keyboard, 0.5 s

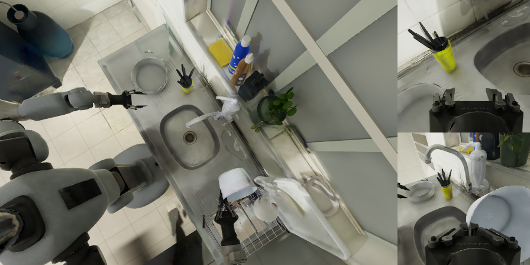R 101 726 -176, -9 49 87, 99 13 2, 5. L -292 907 274, 79 59 17, 0 28 -96, 61. Camera 1042, 1 99 10, 100 -1 0

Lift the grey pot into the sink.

R> d16 r12 s59 i17 e8 j8 x5 L> a17 r1 w17 i3 e6 j8 x1
